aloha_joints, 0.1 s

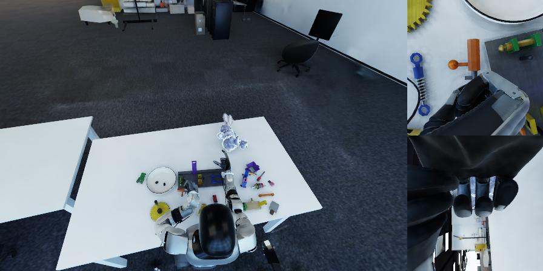R joints -52 -5 -13 73 -2 -23 -1, 485 -80 98, 53 81 25, -84 55 1, 86, tips -4 -46 137, -5 -152 128, 13 -77 86, 28 -80 86, 39 -82 70. L joints -28 29 -51 -25 100 30 -81, 290 105 36, 9 32 -94, 98 -17 3, 7, tips 10 82 130, 5 102 129, 10 78 85, 25 81 82, 38 84 71. Camera -129 50 1011, 66 -4 -75, -4 -100 2
[-0.486, 0.511, -0.885, -0.437, 1.749, 0.520, -1.409, 0.08, 0.010, 0.082, 0.130, 0.005, 0.102, 0.129, 0.010, 0.078, 0.085, 0.025, 0.081, 0.082, 0.038, 0.084, 0.071, -0.902, -0.083, -0.226, 1.274, -0.038, -0.403, -0.020, 1.00, -0.004, -0.046, 0.137, -0.005, -0.152, 0.128, 0.013, -0.077, 0.086, 0.028, -0.080, 0.086, 0.039, -0.082, 0.070]

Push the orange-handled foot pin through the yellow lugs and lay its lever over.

[-0.490, 0.513, -0.884, -0.441, 1.750, 0.520, -1.405, 0.00, 0.010, 0.082, 0.130, 0.005, 0.102, 0.129, 0.010, 0.078, 0.085, 0.025, 0.081, 0.082, 0.038, 0.084, 0.071, -0.902, -0.083, -0.226, 1.274, -0.038, -0.403, -0.020, 1.00, -0.004, -0.046, 0.137, -0.005, -0.152, 0.128, 0.013, -0.077, 0.086, 0.028, -0.080, 0.086, 0.039, -0.082, 0.070]
